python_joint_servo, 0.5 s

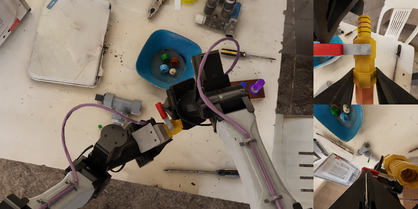R joints 25 106 87 -52 -30 86, 342 22 167, 4 57 -82, -82 -45 -36, 2. L joints -25 84 19 36 25 14, 286 20 99, 54 -71 -45, -80 -60 0, 40. Camera 142 12 990, 23 4 -97, 17 -99 0
right.servo_j([0.432, 1.857, 1.523, -0.907, -0.528, 1.503])
right.gripper.move(0.002)
left.servo_j([-0.440, 1.472, 0.330, 0.628, 0.429, 0.239])
left.gripper.move(0.040)

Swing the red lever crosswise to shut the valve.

right.servo_j([0.426, 1.857, 1.540, -0.936, -0.532, 1.487])
right.gripper.move(0.001)
left.servo_j([-0.439, 1.468, 0.329, 0.626, 0.430, 0.236])
left.gripper.move(0.000)
